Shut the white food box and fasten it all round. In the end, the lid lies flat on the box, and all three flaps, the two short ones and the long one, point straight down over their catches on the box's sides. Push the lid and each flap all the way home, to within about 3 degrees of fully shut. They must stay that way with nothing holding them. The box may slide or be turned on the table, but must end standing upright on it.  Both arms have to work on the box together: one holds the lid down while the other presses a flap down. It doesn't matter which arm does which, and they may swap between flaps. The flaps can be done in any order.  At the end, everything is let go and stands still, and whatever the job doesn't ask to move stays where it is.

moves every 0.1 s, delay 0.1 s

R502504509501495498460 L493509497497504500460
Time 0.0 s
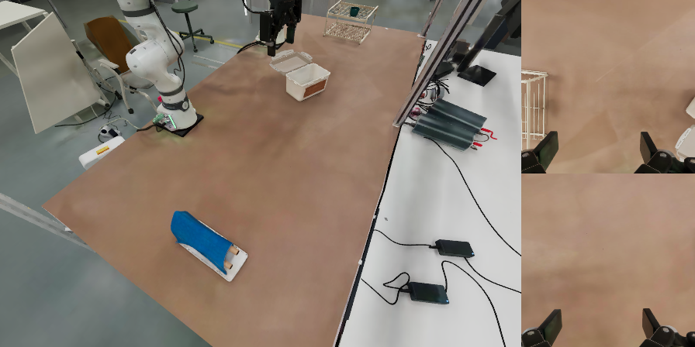C554 R511574404502600498441500420088e409524466 L650577634494600500455498411087e552527690

R504509518501491496460 L486518495494508501460
R504514525502489495460 L479527493491510501460
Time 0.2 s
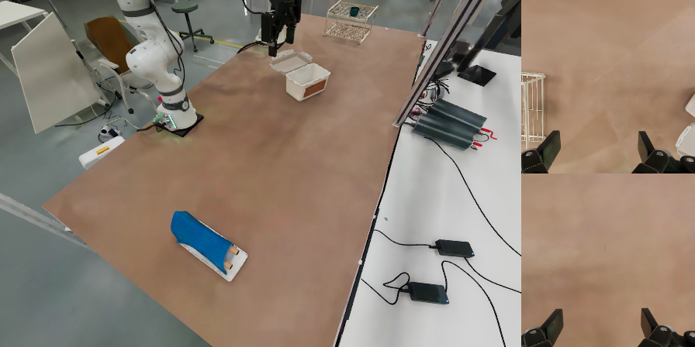C554 R512574407503600499444501417080e408524467 L649579633494600498451495413079e550526691

R503514527502487494460 L478528494491511501460
R504512522502489495460 L481524494492509500460
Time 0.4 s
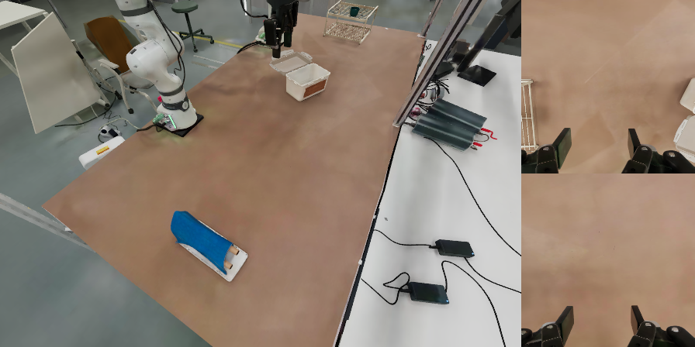C554 R513577412507600501452504412061e404523470 L645585632492599492445489417059e545524693

R504512522502489495460 L481524494492509501460
R504513525502487495460 L480525493491511501460
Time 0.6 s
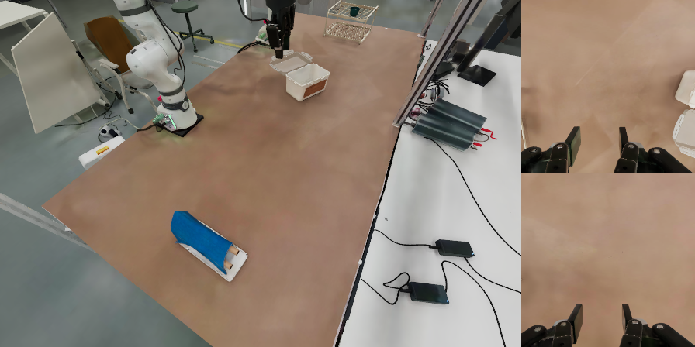C554 R514580417510599503460507409042e401522471 L641590631491599488439485422040e541523695

R504513523502489494463 L482524494492510501465
R503512523502489494473 L482524493492509500475
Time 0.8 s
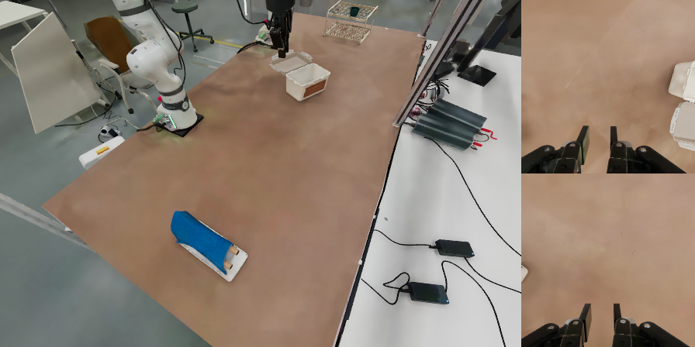C554 R515582422513599506469509405023e399522473 L637595629488598483433479428021e538523696

R504513525502487494482 L479524492491511501484
R504512523502489495491 L480524493491510501494
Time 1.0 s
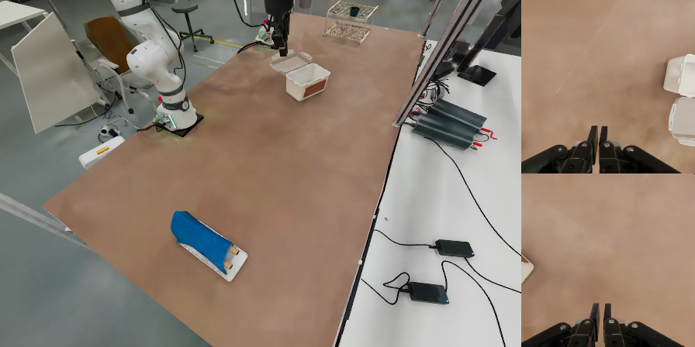C554 R516585428517598509480513403001e396522475 L631601627485596477427474437000e535522697

R504512523502489495500 L481524494492509501500
R504512524502488495500 L480524492491511500500
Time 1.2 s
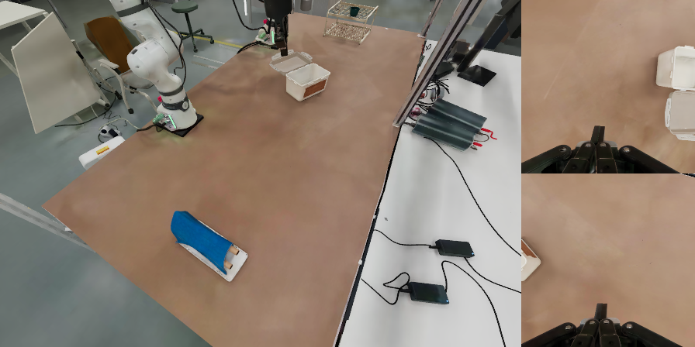C554 R517587432519598511486514402000e395522475 L629605627483595474424470442000e533522698

R504512523502489495500 L481523492492510500500
R504513523502489495500 L482524493492509501500
